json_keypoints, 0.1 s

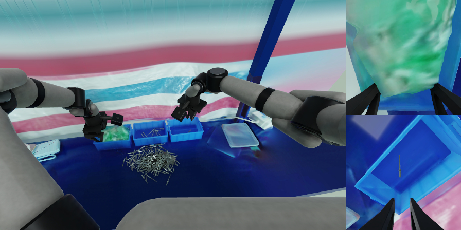R 565 -15 92, 0 0 -100, 60 80 0, 18. L 511 363 40, 0 0 -100, -100 -8 0, 60. Base. Camera 63 62 618, 70 0 -71, -1 -100 0
{"right": {"points": [565.0, -15.1, 211.9, 553.5, -30.0, 91.9, 576.5, 0.6, 92.0]}, "left": {"points": [510.7, 363.4, 160.0, 470.9, 360.1, 40.1, 550.3, 366.7, 40.0]}, "base": [0.0, 0.0, 0.000]}

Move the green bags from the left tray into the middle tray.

{"right": {"points": [565.0, -15.2, 211.9, 553.3, -30.2, 91.8, 576.7, 1.0, 92.0]}, "left": {"points": [510.5, 363.8, 160.8, 473.2, 360.7, 40.8, 547.8, 366.9, 40.8]}}
